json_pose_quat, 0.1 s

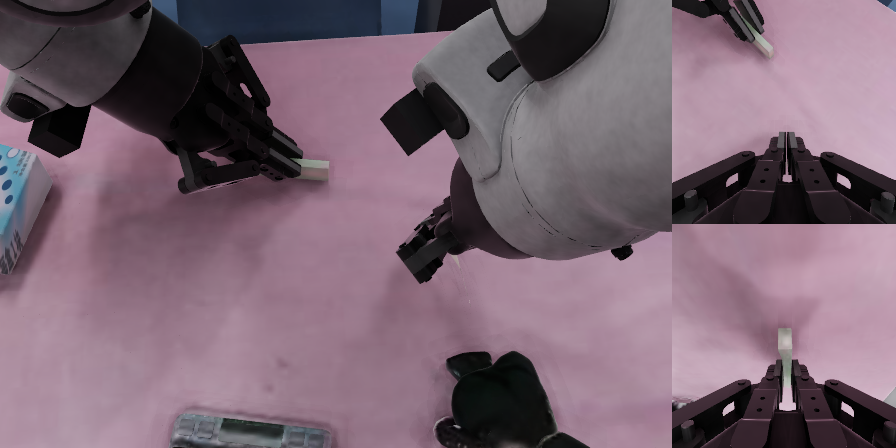R 338 14 27, 7 64 -76, -99 11 0, 7. L 412 133 48, -27 -21 -94, -63 78 0, 2. Camera 649 48 542, -44 2 -90, 2 100 1
{"right": {"position": [0.338, 0.014, 0.027], "rotation": [0.255, -0.627, 0.700, 0.231], "gripper": 0.007}, "left": {"position": [0.412, 0.133, 0.048], "rotation": [0.165, 0.330, -0.928, 0.056], "gripper": 0.002}}

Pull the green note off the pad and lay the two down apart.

{"right": {"position": [0.339, 0.014, 0.042], "rotation": [0.254, -0.627, 0.699, 0.230], "gripper": 0.000}, "left": {"position": [0.406, 0.143, 0.065], "rotation": [0.166, 0.330, -0.927, 0.056], "gripper": 0.000}}
